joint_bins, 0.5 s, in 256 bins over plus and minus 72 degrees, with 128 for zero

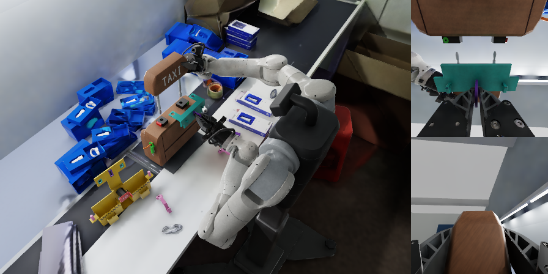R joints -15 -55 8 -55 116 -21 77, 541 -65 474, 4 80 60, 100 -5 -1, 61. L joints 70 -62 -16 -124 168 -8 -74, 394 1 318, 97 -4 26, 4 100 0, 4. Camera -124 705 1227, 36 -53 -77, -83 -56 0

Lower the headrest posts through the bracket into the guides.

127 125 128 132 130 131 131 61 128 128 128 128 128 128 128 0
